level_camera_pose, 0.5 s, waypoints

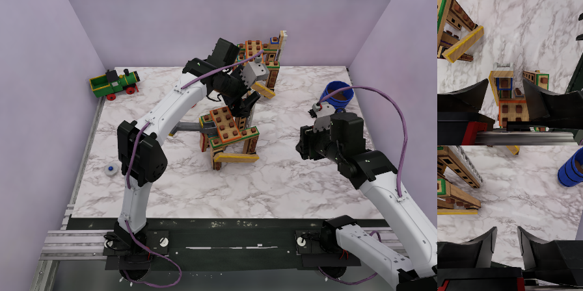R 278 675 374, -21 65 73, 96 0 28, 49. L 84 645 513, 67 70 24, 33 0 -94, 82. Camera 848, 0 88 48, 100 0 0
R569669344479565573596500528049 L521661378567570524533500406082

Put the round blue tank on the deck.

R577662357503568573600501496031 L517655377568569525534501406081
